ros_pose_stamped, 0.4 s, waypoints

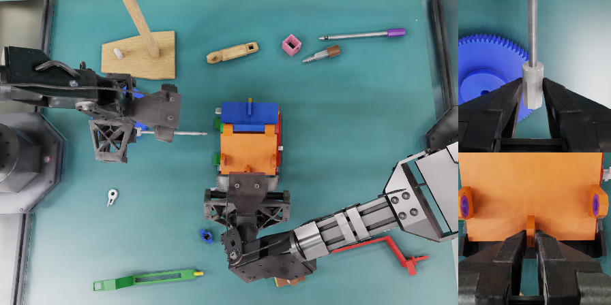R -30 -8 25, 76 -2 -65, -3 -100 0, 6. L 52 215 77, 0 0 -100, -100 5 0, 13. Camera -156 -7 792, 22 4 -97, 0 -100 -5
right_pose: {position: {x: -0.0300, y: -0.0085, z: 0.0251}, orientation: {x: 0.907, y: -0.013, z: 0.421, w: 0.005}}
right_gripper: {position: 0.0056}
left_pose: {position: {x: 0.0518, y: 0.2146, z: 0.0769}, orientation: {x: 0.688, y: -0.726, z: 0.002, w: 0.001}}
left_gripper: {position: 0.0134}

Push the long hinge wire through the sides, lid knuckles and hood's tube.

right_pose: {position: {x: -0.0300, y: -0.0083, z: 0.0252}, orientation: {x: 0.909, y: -0.008, z: 0.417, w: 0.011}}
right_gripper: {position: 0.0000}
left_pose: {position: {x: 0.0630, y: 0.2117, z: 0.0732}, orientation: {x: 0.693, y: -0.721, z: 0.000, w: -0.001}}
left_gripper: {position: 0.0000}
